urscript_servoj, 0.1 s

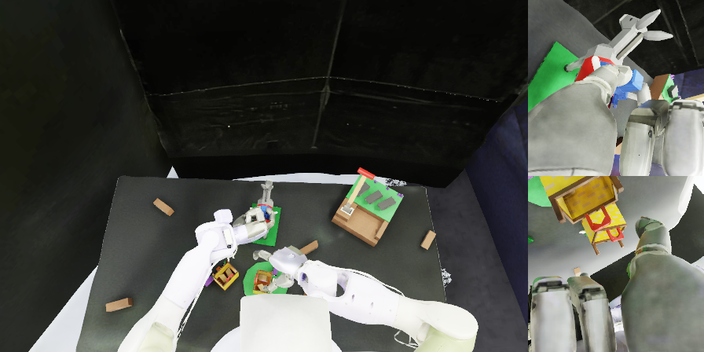R joints 58 -51 7 117 -99 6 -26, 356 19 129, -9 51 -86, -96 -26 -5, 84, tips -53 -55 198, -52 -152 196, -18 -81 94, 4 -77 91, 19 -89 78. L joints 37 -23 52 82 121 -41 10, 556 19 162, 92 -30 -25, -27 -95 14, 15, tips -39 89 191, -39 113 192, -19 77 97, 5 76 97, 19 85 80. Camera 75 38 1285, 47 -2 -88, -2 -100 1
servoj([1.0120, -0.8834, 0.1143, 2.0402, -1.7296, 0.0990, -0.4623]) # right
rq_move(28) # right
set_thumb([-0.053, -0.055, 0.198]) # right
set_index([-0.052, -0.152, 0.196]) # right
set_middle([-0.018, -0.081, 0.094]) # right
set_ring([0.004, -0.077, 0.091]) # right
set_little([0.019, -0.089, 0.078]) # right
servoj([0.6378, -0.3991, 0.9055, 1.4369, 2.1068, -0.7207, 0.1717]) # left
rq_move(216) # left
set_thumb([-0.039, 0.089, 0.191]) # left
set_index([-0.039, 0.113, 0.192]) # left
set_middle([-0.019, 0.077, 0.097]) # left
set_ring([0.005, 0.076, 0.097]) # left
set_little([0.019, 0.085, 0.080]) # left

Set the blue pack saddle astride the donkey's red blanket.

rq_move(22) # right
set_thumb([-0.053, -0.056, 0.199]) # right
servoj([0.6354, -0.3972, 0.9027, 1.4301, 2.0951, -0.7198, 0.1586]) # left
rq_move(255) # left
